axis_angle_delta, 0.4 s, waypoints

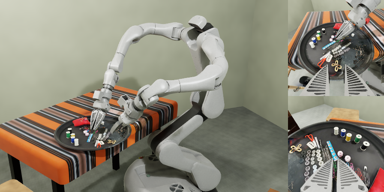R 685 49 36, 47 47 -75, 70 -71 0, 10. L 603 250 101, 29 -60 -74, -90 -44 0, 47. Camera 985 1677 826, -33 -88 -34, -94 35 0

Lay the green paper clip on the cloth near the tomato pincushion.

right position: -0.1 0.3 -1.8; rotation: 0.25 0.14 0.96 0.6; gripper: 1.0
left position: 0.0 0.0 0.0; gripper: 4.8
